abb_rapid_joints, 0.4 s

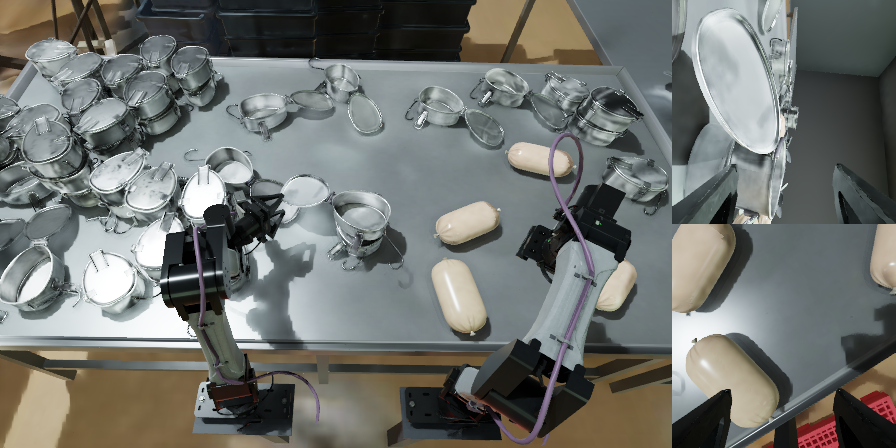R joints -33 77 80 -70 0 0, 248 -386 271, 33 -21 -92, -54 -84 -1, 57. L joints 11 112 40 60 52 -85, 443 179 158, 75 -65 -13, 15 -3 99, 53. Camera -125 39 969, 54 0 -84, 2 -100 2
T_ROB_R: MoveAbsJ [-33.3,76.6,79.6,-69.8,-0.3,-0.3], vmax, fine, tool0;
T_ROB_R: g_MoveTo 57.2;
T_ROB_L: MoveAbsJ [11.4,112.2,40.0,59.9,51.9,-84.6], vmax, fine, tool0;
T_ROB_L: g_MoveTo 53.5;

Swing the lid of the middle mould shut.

T_ROB_R: MoveAbsJ [-34.8,76.8,79.6,-69.5,-1.1,0.6], vmax, fine, tool0;
T_ROB_R: g_MoveTo 56.7;
T_ROB_L: MoveAbsJ [11.1,112.4,39.5,60.3,51.7,-84.9], vmax, fine, tool0;
T_ROB_L: g_MoveTo 54.6;
